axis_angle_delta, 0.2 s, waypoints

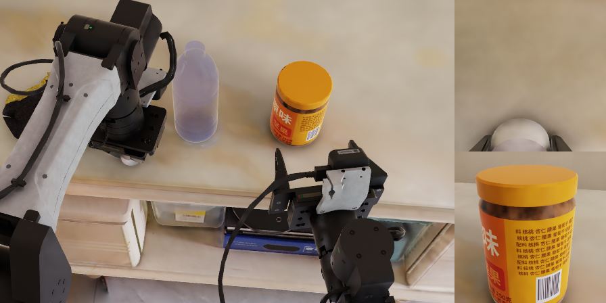R 417 -161 66, 99 14 -2, 14 -99 0, 97. L 450 91 15, 7 -2 -100, -27 -96 0, 30. Camera 13 -14 751, 51 -4 -86, -1 -100 4

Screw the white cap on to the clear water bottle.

right position: 0.0 0.0 0.0; rotation: -0.12 0.99 0.01 0.1; gripper: 9.8
left position: 0.1 0.0 0.1; rotation: -0.65 -0.76 -0.01 0.5; gripper: 1.8
